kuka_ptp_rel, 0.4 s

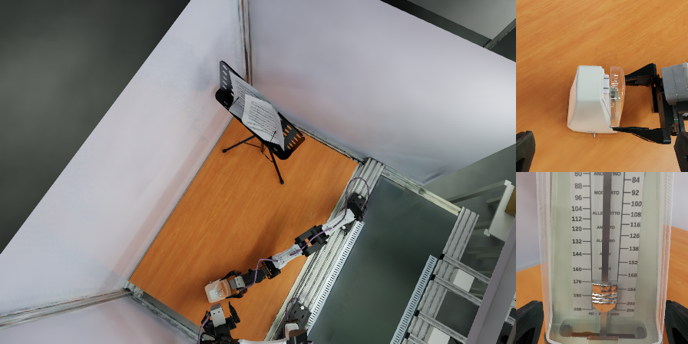R joints 63 156 110 40 11 0, 353 316 85, 61 78 -10, 79 -62 1, 75. L joints 34 88 83 -70 42 66, 325 381 244, 53 -46 -72, -63 -78 3, 92. Camera 284 131 1734, 13 -21 -97, -86 -51 0

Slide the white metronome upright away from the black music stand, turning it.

R: PTP_REL {A1 0.05, A2 0.07, A3 -0.26, A4 0.28, A5 0.13, A6 0.17}
R: GRIP(92.4)
L: GRIP(83.2)
